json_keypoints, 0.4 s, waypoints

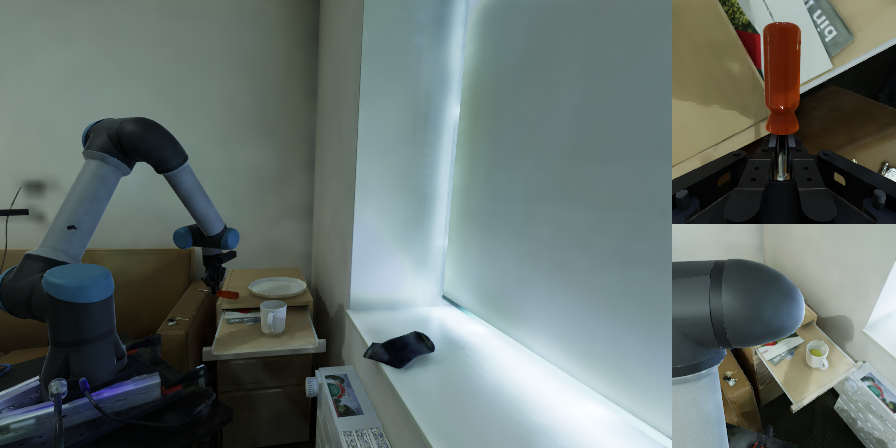R 520 310 83, 8 3 -100, -93 -35 -9, 7. Camera -222 -850 523, 79 60 -13, 61 -79 2
{"arm": {"points": [509.9, 306.8, 202.7, 531.9, 315.2, 84.3, 507.1, 305.8, 82.0]}}

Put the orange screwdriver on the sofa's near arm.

{"arm": {"points": [494.6, 388.8, 199.1, 514.0, 385.5, 80.3, 494.1, 388.5, 78.7]}}
